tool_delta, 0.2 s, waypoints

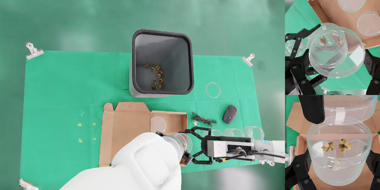R 291 670 -63, -71 71 3, 4 0 100, 80. L 247 613 -61, 45 89 -2, -72 38 58, 83. Camera 850, 21 96 18, 98 -21 0

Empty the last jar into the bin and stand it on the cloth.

R501509467498503503482 L502499500500501530489
